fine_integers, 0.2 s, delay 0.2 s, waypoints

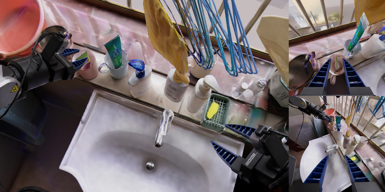R 335 -102 268, 28 77 -58, 94 -35 -1, 52. L 444 386 139, 77 -29 -57, -35 -94 0, 39. Camera 165 34 859, 31 13 -94, 39 -92 0
33456,-10165,26761,-19730,-13605,-10134,5245,44435,38614,13932,26094,-4753,13564,3861

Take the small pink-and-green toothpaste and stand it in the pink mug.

33409,-10139,26820,-19804,-13504,-10048,5358,44075,38830,14214,26111,-4691,13627,4012
